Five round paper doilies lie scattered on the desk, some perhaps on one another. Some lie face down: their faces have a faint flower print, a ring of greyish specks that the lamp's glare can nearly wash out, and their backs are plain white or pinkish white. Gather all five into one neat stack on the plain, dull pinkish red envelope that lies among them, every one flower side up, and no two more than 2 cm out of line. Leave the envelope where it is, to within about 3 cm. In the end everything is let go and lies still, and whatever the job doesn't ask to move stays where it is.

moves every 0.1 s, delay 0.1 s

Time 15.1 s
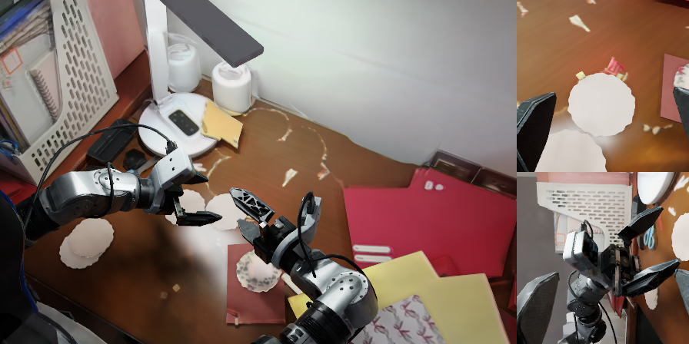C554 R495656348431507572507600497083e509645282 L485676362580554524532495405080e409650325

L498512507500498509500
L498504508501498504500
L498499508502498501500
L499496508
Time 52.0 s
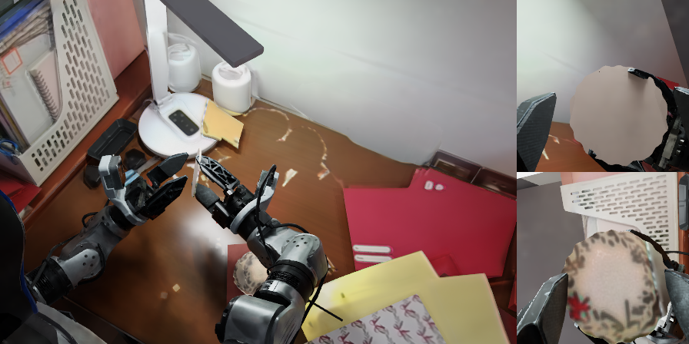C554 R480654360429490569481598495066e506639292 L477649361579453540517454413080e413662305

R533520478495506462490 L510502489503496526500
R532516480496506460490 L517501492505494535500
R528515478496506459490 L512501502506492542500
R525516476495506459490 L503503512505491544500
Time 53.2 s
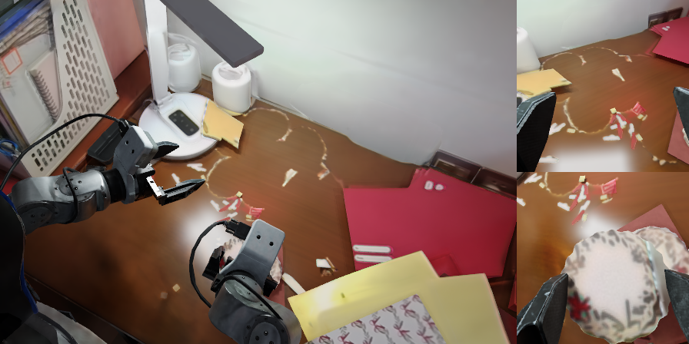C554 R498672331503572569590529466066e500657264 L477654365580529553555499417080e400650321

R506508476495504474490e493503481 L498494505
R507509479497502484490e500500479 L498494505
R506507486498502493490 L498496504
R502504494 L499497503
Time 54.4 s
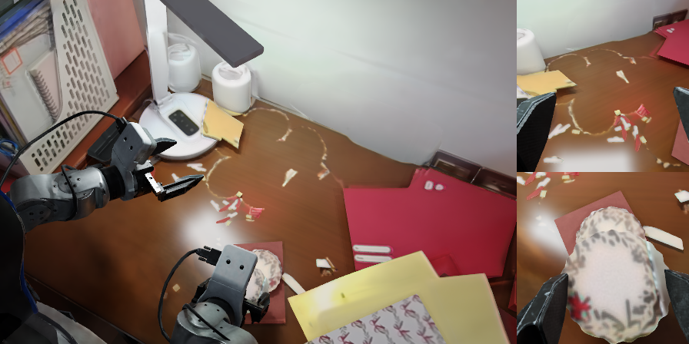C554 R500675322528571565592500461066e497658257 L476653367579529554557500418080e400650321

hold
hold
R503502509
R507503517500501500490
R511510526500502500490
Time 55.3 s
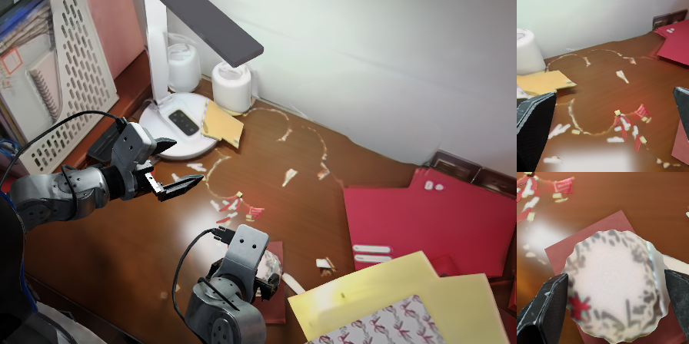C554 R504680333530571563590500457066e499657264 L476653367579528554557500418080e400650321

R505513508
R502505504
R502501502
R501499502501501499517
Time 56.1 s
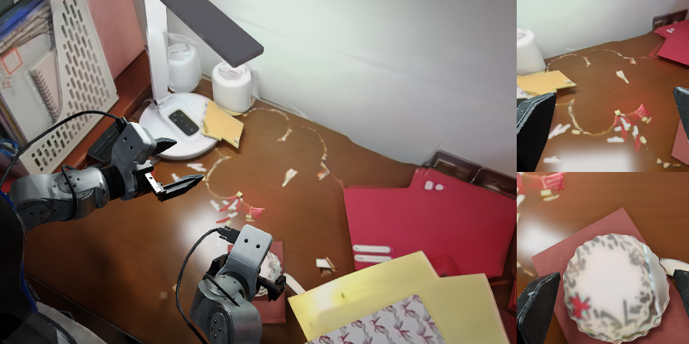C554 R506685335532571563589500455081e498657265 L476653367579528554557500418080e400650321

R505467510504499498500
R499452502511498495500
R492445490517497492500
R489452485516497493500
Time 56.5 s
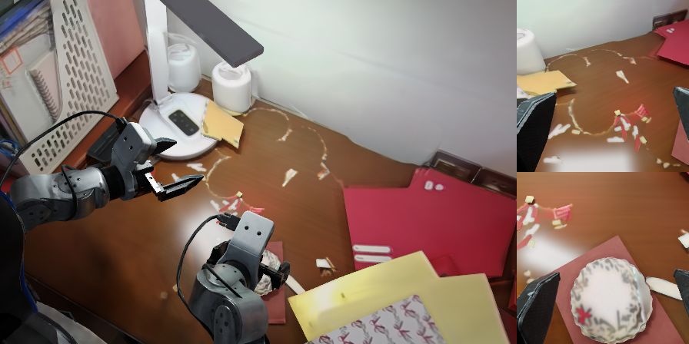C554 R506673336534565568590500456082e499657267 L476653367579528554557500418080e400650321

R491463488512498494500
R493481494506498497500
R497492498503499499500
R499498500
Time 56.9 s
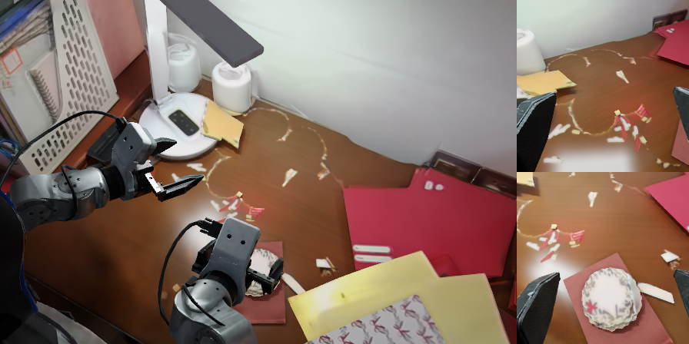C554 R504662332536553577591500458082e498658263 L476653367579528554557500418080e400650321

hold
hold
hold
hold
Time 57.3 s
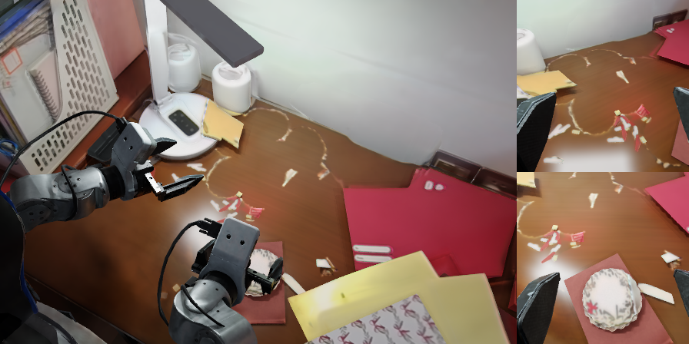C554 R503662332536553577591500458082e498658263 L476653367579528554557500418080e400650321

hold
hold
hold
hold
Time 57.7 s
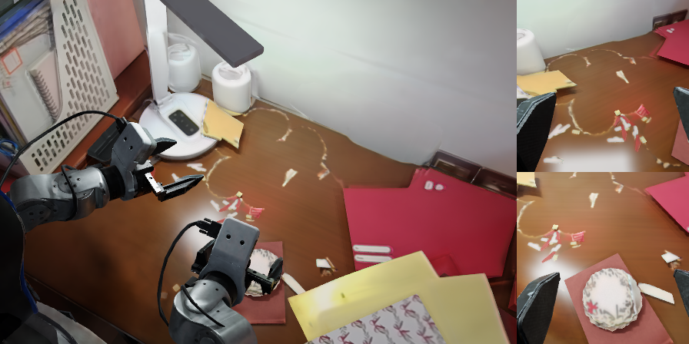C554 R503662332535553577591500458082e498658263 L476653367579528554557500418080e400650321

hold
hold
hold
hold
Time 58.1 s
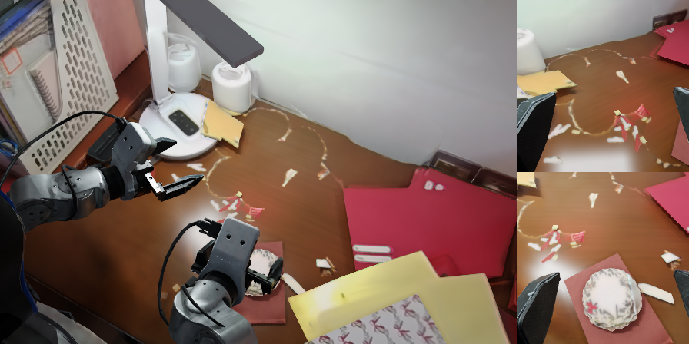C554 R503662332536553577591500458082e498658263 L476653367579528554557500418080e400650321

done
